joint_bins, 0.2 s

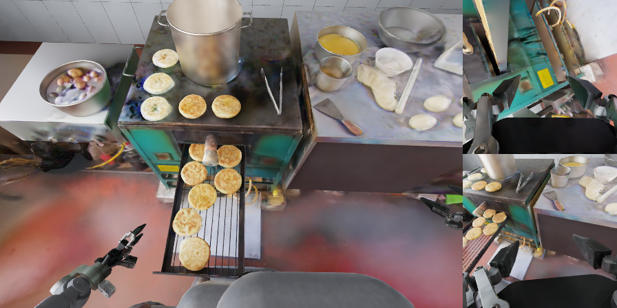R joints 8 -54 -33 120 86 -28 -49, 303 -443 418, 73 32 -60, 40 -92 0, 88. L joints 146 -22 -53 -97 57 -10 -38, 249 438 -8, 76 -40 -52, -37 38 -84, 76. Camera 107 63 948, 48 2 -88, 4 -100 0

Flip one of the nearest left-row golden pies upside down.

128 128 128 128 128 128 128 255 144 108 140 128 156 133 103 220
